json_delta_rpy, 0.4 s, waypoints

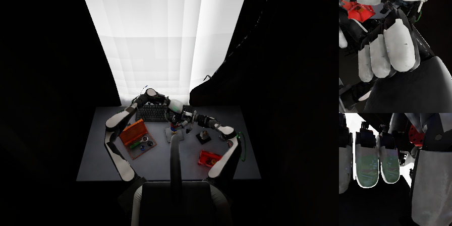R 414 -5 128, -65 73 21, -74 -67 0, 21, tips 38 93 75, 40 49 82, 18 74 8, 34 71 -5, 48 69 -18. L 411 -4 203, -66 -5 -75, 5 -100 2, 28, tips 29 -96 89, 32 -45 95, 16 -73 20, 28 -76 2, 48 -71 -4. Camera -169 15 1170, 55 1 -83, 2 -100 0

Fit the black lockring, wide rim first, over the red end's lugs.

{"right": {"position": {"x": -0.4, "y": -0.8, "z": 0.9}, "rotation": {"roll": -0.1, "pitch": 0.2, "yaw": -0.3}, "grip": 0.10, "thumb": {"thumb_x": 0.0, "thumb_y": 0.1, "thumb_z": 0.0}, "index": {"index_x": 0.0, "index_y": -0.1, "index_z": 0.0}}, "left": {"position": {"x": 0.0, "y": 0.0, "z": -0.1}, "rotation": {"roll": 0.2, "pitch": 0.0, "yaw": 0.4}, "grip": 0.21, "thumb": {"thumb_x": 0.0, "thumb_y": -0.2, "thumb_z": 0.0}, "index": {"index_x": 0.0, "index_y": 0.1, "index_z": 0.0}}}
